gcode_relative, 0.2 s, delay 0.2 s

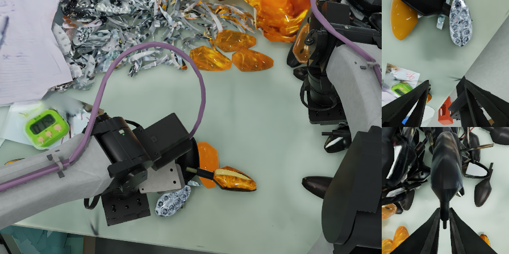R 361 -285 98, 3 -37 -93, -100 -8 0, 15. L 158 67 85, 3 4 -100, -92 -38 -4, 64. Camera 4 -3 839, 36 -4 -93, 13 -99 9

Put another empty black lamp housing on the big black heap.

T1 G91 G1 X4.4 Y-6.4 Z-9.1 A0.0 B-0.5 C0.2 S0.0
T2 G91 G1 X-2.2 Y-11.6 Z-0.5 A-3.9 B-1.0 C3.0 S64.6
